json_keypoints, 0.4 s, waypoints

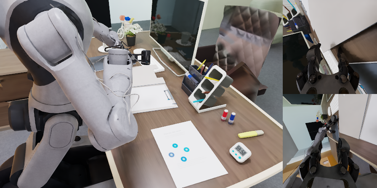R 295 103 241, 41 83 -38, -17 -34 -93, 50. L 413 405 40, 40 -71 -57, -28 50 -82, 50. Camera 51 -771 675, 27 76 -59, 94 -35 -1
{"right": {"points": [245.8, 3.1, 286.1, 301.2, 114.4, 273.1, 289.6, 90.8, 208.5]}, "left": {"points": [364.5, 490.4, 108.7, 403.2, 422.4, 11.3, 422.4, 387.3, 68.5]}}

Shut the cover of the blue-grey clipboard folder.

{"right": {"points": [245.3, 2.7, 285.4, 301.3, 113.7, 272.9, 289.7, 90.1, 207.8]}, "left": {"points": [356.3, 470.7, 124.3, 394.5, 401.8, 27.2, 413.7, 366.9, 84.8]}}
